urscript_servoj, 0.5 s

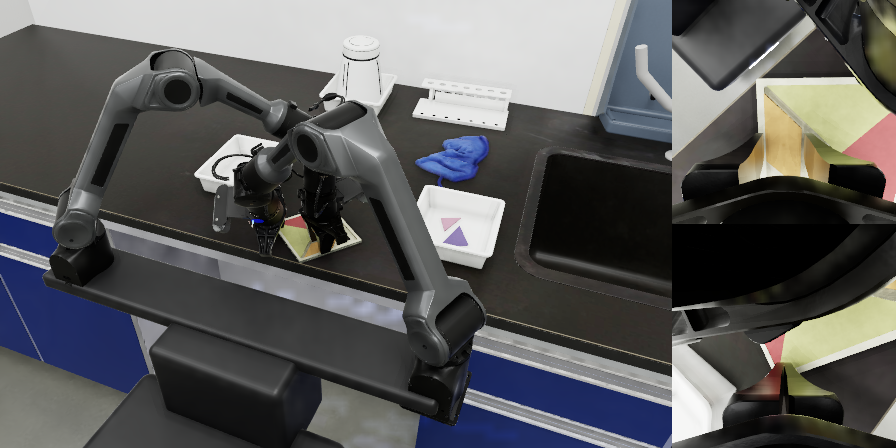R joints 70 127 -76 -57 34 7, 267 92 21, 56 14 -81, -77 -25 -58, 0. L joints -51 125 -83 2 54 -14, 253 -11 19, 1 1 -100, 64 77 1, 34. Camera -515 -365 730, 72 30 -62, 39 -92 0
servoj([1.2189, 2.2139, -1.3279, -0.9869, 0.5998, 0.1147]) # right
rq_move(255) # right
servoj([-0.8971, 2.1851, -1.4471, 0.0402, 0.9358, -0.2358]) # left
rq_move(155) # left

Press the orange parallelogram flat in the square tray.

servoj([1.2173, 2.2176, -1.3288, -0.9662, 0.6001, 0.0935]) # right
servoj([-0.8932, 2.1722, -1.4585, 0.0312, 0.9611, -0.2317]) # left
rq_move(157) # left
